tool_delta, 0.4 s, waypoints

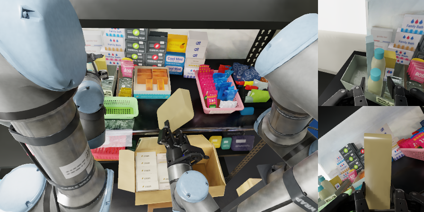R 86 646 427, -10 0 100, 84 54 8, 46. L -244 552 587, -29 50 82, 94 0 33, 47. Camera 725, 4 78 62, 100 -6 0

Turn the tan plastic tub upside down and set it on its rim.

R489502500499501602460 L500500500500500500499
